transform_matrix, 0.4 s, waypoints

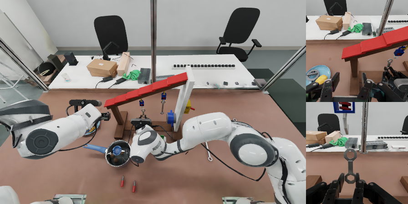R 540 76 170, 93 -1 -35, -2 -100 -2, 27. L 428 280 384, 71 -2 -70, -3 -100 1, 52. Camera 69 1 930, 63 0 -78, 0 -100 0
right matrix: 0.355 -0.017 0.935 0.540 -0.021 -1.000 -0.011 0.076 0.935 -0.016 -0.355 0.170; gripper: 0.027
left matrix: 0.701 -0.028 0.712 0.428 -0.016 -1.000 -0.024 0.280 0.713 0.005 -0.701 0.384; gripper: 0.052

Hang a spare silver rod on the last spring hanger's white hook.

right matrix: 0.162 -0.032 0.986 0.581 -0.004 -0.999 -0.032 0.073 0.987 0.001 -0.162 0.203; gripper: 0.000
left matrix: 0.702 -0.034 0.712 0.426 -0.021 -0.999 -0.027 0.280 0.712 0.003 -0.702 0.384
